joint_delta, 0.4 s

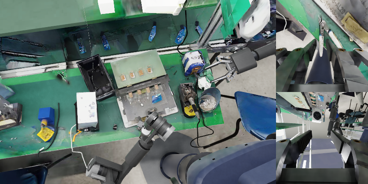R joints -85 43 79 -107 129 70 94, 368 -174 296, 1 99 -10, -99 0 -11, 52. L joints 54 91 139 104 146 130 -98, 262 151 22, -7 7 -100, 54 -84 -10, 27. Camera 183 230 1226, 24 -10 -97, -38 -92 0

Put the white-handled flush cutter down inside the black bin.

R500500500500500500500502 L502500505495503495498501
